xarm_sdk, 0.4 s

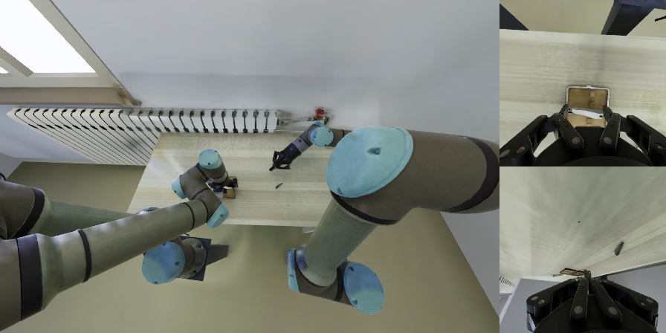R 445 -50 76, -47 67 -57, -82 -57 0, 0. L 328 188 39, 0 -1 -100, -12 99 -1, 76. Camera 79 9 770, 47 8 -88, 9 -99 -4
right.set_servo_cartesian([445.4, -50.5, 76.5, -179.6, 55.0, -54.6])
right.set_gripper_position(0)
left.set_servo_cartesian([328.5, 188.4, 38.7, -179.6, 0.1, -173.3])
left.set_gripper_position(735)

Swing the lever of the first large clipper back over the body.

right.set_servo_cartesian([445.4, -50.5, 76.8, -179.6, 54.9, -54.6])
left.set_servo_cartesian([324.4, 191.5, 38.3, -179.7, 0.1, -170.2])
left.set_gripper_position(637)
